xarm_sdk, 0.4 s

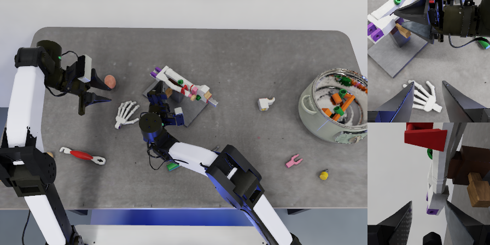R 491 64 159, 99 -12 -4, -5 -10 -99, 36. L 425 219 218, 13 -69 -71, -99 -8 -10, 31. Camera -1 4 928, 43 -2 -90, 0 -100 2
right.set_servo_cartesian([491.4, 63.8, 159.5, -92.1, -6.1, -96.4])
right.set_gripper_position(342)
left.set_servo_cartesian([425.3, 219.5, 218.2, -172.0, -44.3, -91.2])
left.set_gripper_position(302)

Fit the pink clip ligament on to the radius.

right.set_servo_cartesian([424.9, 22.0, 218.6, -107.9, -34.3, -79.9])
right.set_gripper_position(414)
left.set_servo_cartesian([425.3, 219.5, 218.3, -171.9, -44.3, -91.2])
left.set_gripper_position(308)
